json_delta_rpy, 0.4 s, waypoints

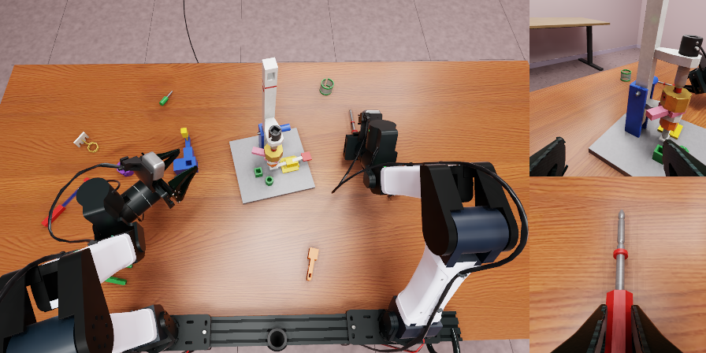R 486 -239 30, 79 -1 -61, -1 -100 -1, 15. L 345 201 180, 71 -70 -8, -70 -71 5, 59. Camera 58 35 795, 37 -1 -93, -2 -100 1

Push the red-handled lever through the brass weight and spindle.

{"right": {"position": {"x": -88.2, "y": 27.7, "z": 89.2}, "rotation": {"roll": 8.4, "pitch": 1.8, "yaw": 22.3}, "grip": 0.00}, "left": {"position": {"x": 42.2, "y": -83.7, "z": -31.8}, "rotation": {"roll": 8.9, "pitch": 4.2, "yaw": -24.7}}}
